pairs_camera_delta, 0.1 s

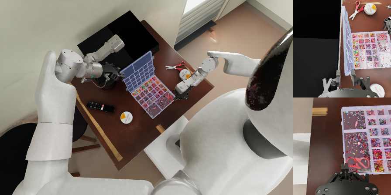R 164 7 806, -49 63 60, -65 -73 22, 0. L -125 -116 650, 43 -11 89, 65 72 -23, 25. Camera 800, 0 -30 -95

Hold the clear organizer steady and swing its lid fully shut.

R: position x=+0 y=+0 z=+0 | L: position x=+8 y=-3 z=+7 rotation rx=-0.1 ry=-0.3 rz=+0.3 grip=+1
